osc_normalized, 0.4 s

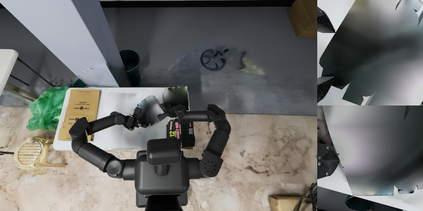R 505 -4 77, 50 43 -75, 66 38 65, 0. L 328 170 67, 12 -25 -96, -42 -89 18, 83. Camera 64 12 1314, 33 0 -94, 0 -100 0

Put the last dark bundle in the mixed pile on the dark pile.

[0.106, -0.328, 0.049, -0.003, 0.001, -0.168, 1.00, 0.204, -0.237, 0.051, -0.079, -0.079, -0.155, -0.51]
